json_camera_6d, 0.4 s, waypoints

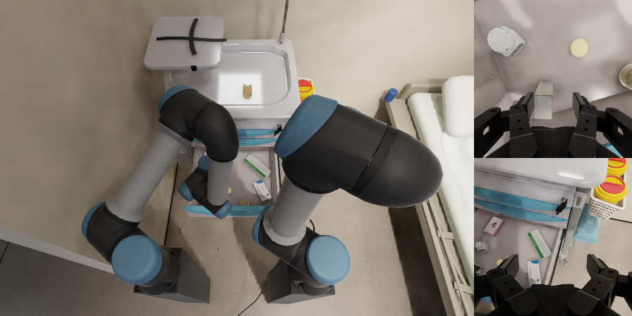R 223 -30 1016, -14 -12 98, 97 -23 11, 85. L -113 167 1315, 2 50 86, 95 27 -18, 48. Camera 938, -2 -51 -86
{"right": {"position": [0.223, -0.030, 1.016], "rotation": [-0.212, -0.967, -0.144, 0.967, -0.229, 0.113], "gripper": 0.085}, "left": {"position": [-0.113, 0.167, 1.315], "rotation": [0.320, -0.822, 0.471, 0.947, 0.266, -0.179], "gripper": 0.048}}

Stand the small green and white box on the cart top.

{"right": {"position": [0.223, -0.030, 1.016], "rotation": [-0.213, -0.966, -0.145, 0.967, -0.230, 0.112], "gripper": 0.085}, "left": {"position": [-0.134, 0.185, 1.313], "rotation": [0.493, -0.756, 0.431, 0.870, 0.418, -0.261], "gripper": 0.048}}
